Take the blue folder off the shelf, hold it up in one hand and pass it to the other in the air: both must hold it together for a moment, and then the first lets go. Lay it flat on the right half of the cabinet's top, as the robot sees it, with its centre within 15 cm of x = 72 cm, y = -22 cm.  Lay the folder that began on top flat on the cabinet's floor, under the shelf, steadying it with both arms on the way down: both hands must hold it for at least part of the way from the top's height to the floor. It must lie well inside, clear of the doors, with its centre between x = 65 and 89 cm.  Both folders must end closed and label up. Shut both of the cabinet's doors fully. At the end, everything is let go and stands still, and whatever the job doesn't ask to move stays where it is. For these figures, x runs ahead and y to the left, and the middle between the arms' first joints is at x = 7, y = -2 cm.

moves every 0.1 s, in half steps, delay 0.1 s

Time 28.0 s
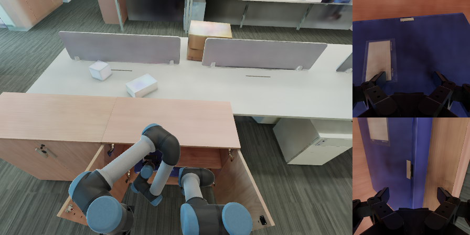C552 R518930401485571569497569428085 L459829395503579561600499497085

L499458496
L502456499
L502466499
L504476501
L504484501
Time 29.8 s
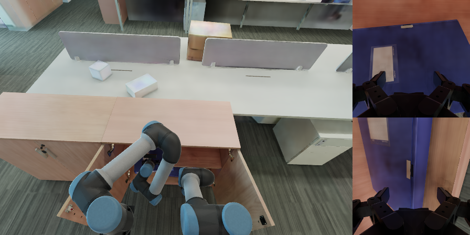C552 R518930401485571569497569428085 L459822395503579561600500496085

R442440470525500499500 L459472490493514488500
R426408455534498498500 L446464486493518483500
R413382442540498500500 L438460483493520481500
R407354428546498499500 L432456477494520477500
R405332419550496501500 L428456474495520475500
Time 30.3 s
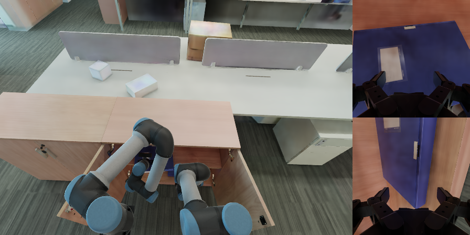C552 R509921396485561578498579438085 L453818393512580558599493489085

R408314411550494501500 L430456470495518475500
R409304408549492502500 L431456467497516474500
R413296407549490502500 L434456463497512474500
R417292408547490504500 L436458462499510475500
R420288411547488504500 L441458459499506477500
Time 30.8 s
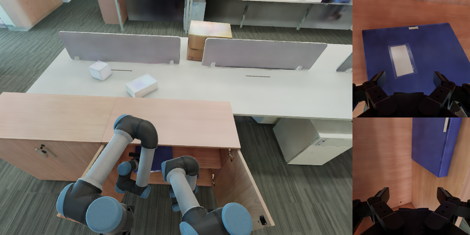C552 R494891381482537591500593463085 L442811388529579554596478480085

R424284414545488503500 L446458458501504477500
R422282426543488503500 L451458456501500477500
R423280437541488502500 L455458455502498480500
R422284455539488501500 L461458455502496480500
R423290472537490503500 L465458456501494482500
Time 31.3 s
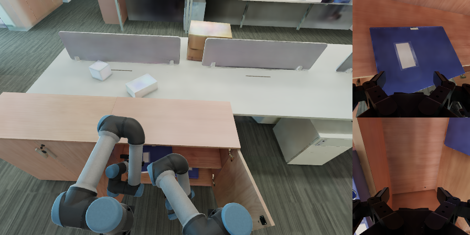C552 R483859370476515596500599485085 L435805382538575554592468479085

R433322486531492501500 L474466463500494485500
R443352495525494501500 L478472468502494488500
R461400499516496501500 L486482477500496492500
R475436499510498501500 L490488484
R485464500 L495494490
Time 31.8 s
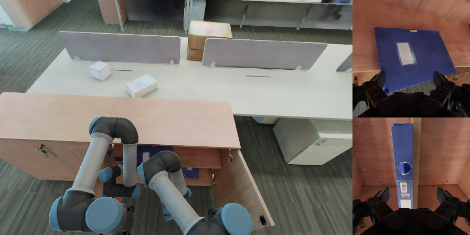C552 R475838369472502596500600498085 L432801378542572556591462481085

R492482500 L496498493
R496490499 L497500495
R498494499 L497502495
R498496499 L499502496
hold
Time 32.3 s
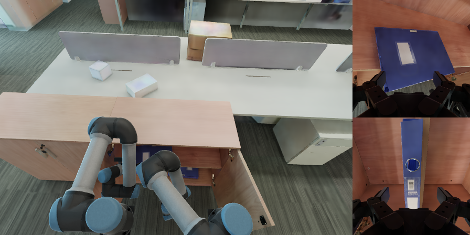C552 R473835369472500596500600500085 L431800377542571556590461481085

hold
hold
hold
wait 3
R497500510500500500485
R494500519500500500485
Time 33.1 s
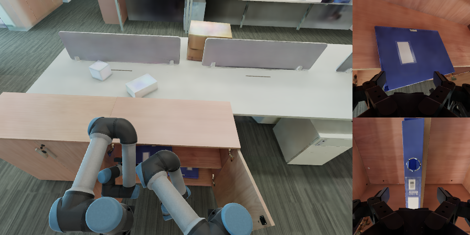C552 R473834369472500596500600500085 L431800376542571556590461482085

R489500543500500500485
R483500562
R479500577500500500493
R475498589
R479498582500502500460
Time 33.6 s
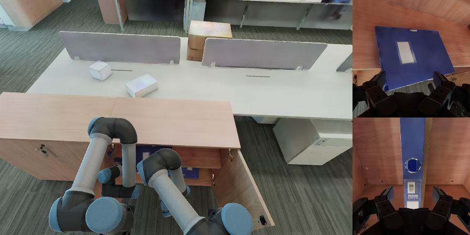C552 R471835376472501596500600499070 L431800377542572556590461482085

R482498572500502500460
R489498551500502500460
R492498533
R496498522500500500460
R498498514502500501474
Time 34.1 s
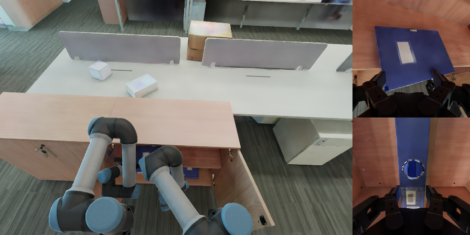C552 R469835383472501596500600499040 L431800377542572556590461481085

R500498508502500501487
R500498506502500501486
R501498504502500501486
hold
hold
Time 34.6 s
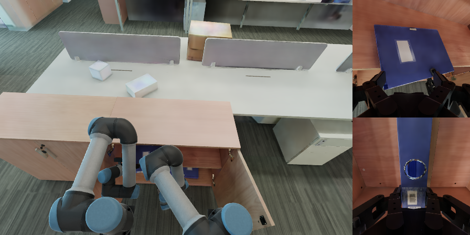C552 R469834385472500596500600500034 L431800377542572556590461481085

hold
hold
R501502496
R501504496
R501502498
R501502498
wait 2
R499492496
R500482494
R501460475502496501490 L498484501498500501500
R502438459506492502490 L496470501496498501500
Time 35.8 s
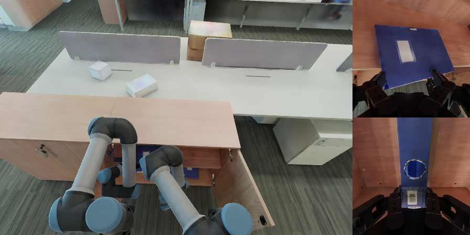C552 R469834384472500596500600500034 L431800377542572556590461481085

R506408418515482505490 L492430500491496502500
R511386382524474505490 L487396496487494500500
R512368351529466507490 L483366493485492500500
R514356331534462506490 L482348490484492499500
R515348319536460505490 L483340488484490497500
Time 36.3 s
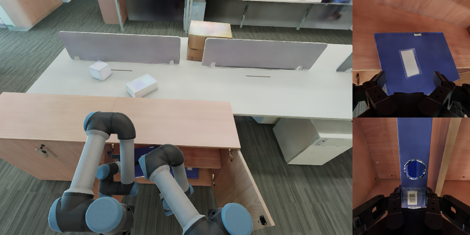C552 R471819368461490592497600509034 L430787377541575553591461486085

R515346312536460505490 L483338487485490495500
R513340314537460503490 L483338487488490492500
R510338315537460501490 L486338485490490491500
R504330321539462497490 L487338488494492486500
R498324328539466495490 L489336488497494482500
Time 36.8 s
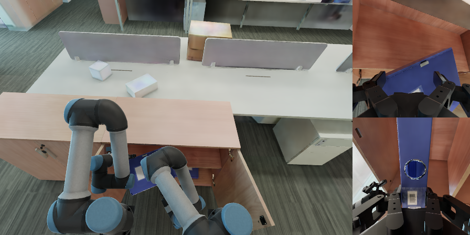C552 R472798343445475580492596525034 L428765376541577550590458492085

R490312355540472493490 L490330493501494477500
R482300380540478491490 L491322495502496473500
R476294441534488491490 L495314503505496468500
R470290495526498491490 L497308510507498464500
R473300561513506491490 L501308519507496462500
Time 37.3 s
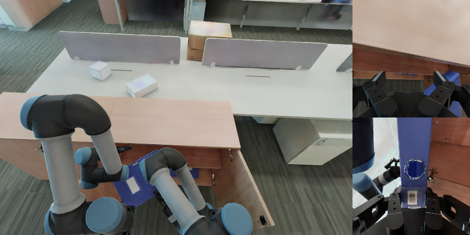C552 R471771323434463565491590542034 L427739376548571551585447494085

R480310607500514492490 L505310526508496461500
R498328639486518492490 L510320530506494460500
R513342658475520492490 L513330533501492461500
R533358660468520496490 L519350529497492461500
R547372656462518501490 L524368524495490463500
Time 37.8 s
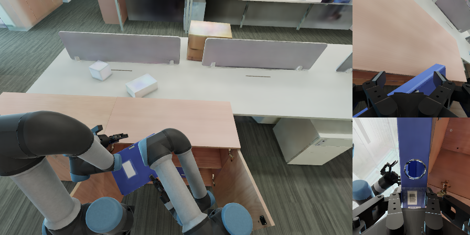C552 R468744339437467570498591541034 L428711380560559555573431494085

R562386648458516506490 L528388519490490465500
R570396640455514509490 L531406514487490467500
R578406630454512515490 L537422509485490466500
R582412623452510519490 L542432506483492468500
R585414612453508525490 L547442504481492467500
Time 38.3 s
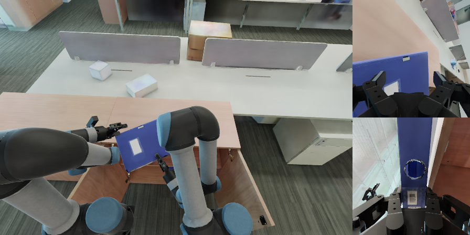C552 R476728362444482581498598521034 L432695383567550555559419502085

R588414604451506529490 L551450503478492468500
R588410596452504534490 L558456503476494468500
R588406589452502536490 L562460502476494468500
R583402579454500536490 L566464503476494470500
R579400570455498537490 L568468502476496470500
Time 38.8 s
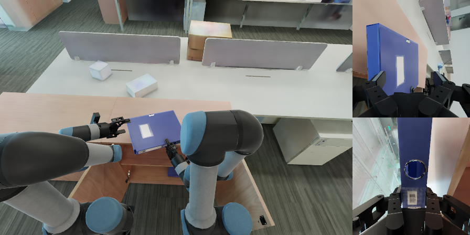C552 R489716378448496585484599495034 L440687383572545553545412514085

R565410553464498531490 L560474501478496475500
R553422539469498526490 L552480501481498480500
R536444526480498519490 L535488502488500486500
R523462515488498511490 L522492503492500491500
R512476510494498506490 L512496502495500494500
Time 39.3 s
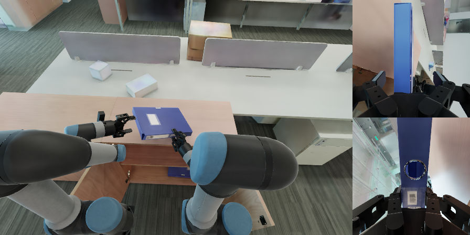C552 R499704386447504584469592476034 L448684383577541549533409524085

R506484506 L508498502
R503488505 L504500501
R503492503
R501494502
R501496502
